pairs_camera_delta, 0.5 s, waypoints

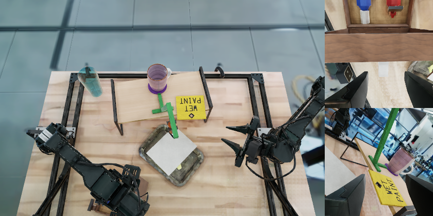R 233 95 867, -91 -34 24, 28 -93 -25, 44. L -100 303 814, 18 45 88, 23 -88 41, 39. Camera 1072, -1 -43 -91

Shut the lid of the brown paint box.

R: position x=+7 y=-14 z=+15 rotation rx=+9.1 ry=+0.0 rz=-5.2 grip=-1 | L: position x=+8 y=+5 z=-1 rotation rx=-0.1 ry=+0.0 rz=+0.0
